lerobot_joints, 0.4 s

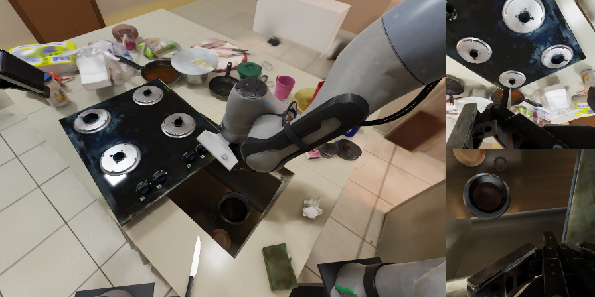R joints 5 23 29 -133 -31 160 108, 440 7 479, 12 11 -99, 74 66 16, 0. L joints 5 -63 6 -158 3 126 7, 353 390 848, 51 3 -86, -2 100 2, 88. Camera 57 82 1077, 57 -10 -81, -10 -99 5
{"right_j1.pos": 4.7, "right_j2.pos": 23.3, "right_j3.pos": 29.0, "right_j4.pos": -132.9, "right_j5.pos": -31.3, "right_j6.pos": 160.1, "right_j7.pos": 108.1, "right_grip.pos": 0, "left_j1.pos": 4.6, "left_j2.pos": -63.3, "left_j3.pos": 6.0, "left_j4.pos": -158.2, "left_j5.pos": 2.8, "left_j6.pos": 126.3, "left_j7.pos": 7.1, "left_grip.pos": 100}

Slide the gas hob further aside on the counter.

{"right_j1.pos": 4.1, "right_j2.pos": 25.8, "right_j3.pos": 29.2, "right_j4.pos": -129.4, "right_j5.pos": -31.0, "right_j6.pos": 157.7, "right_j7.pos": 106.0, "right_grip.pos": 0, "left_j1.pos": 4.6, "left_j2.pos": -63.3, "left_j3.pos": 6.0, "left_j4.pos": -158.2, "left_j5.pos": 2.8, "left_j6.pos": 126.3, "left_j7.pos": 7.1, "left_grip.pos": 100}
